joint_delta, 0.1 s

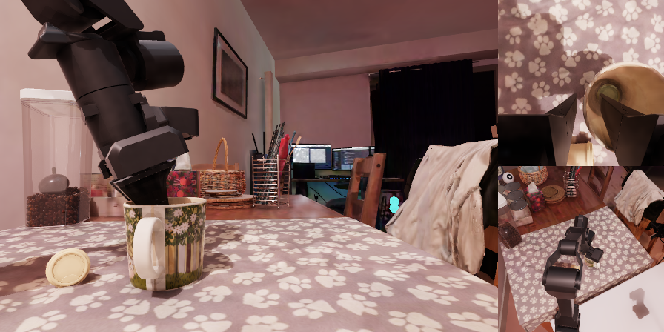R joints -34 95 55 -30 10 23, 271 -220 58, 18 -32 -93, -86 -51 1, 27. Camera -42 -322 109, 100 0 2, 0 -100 -2

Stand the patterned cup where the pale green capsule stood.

R500500500500500500501
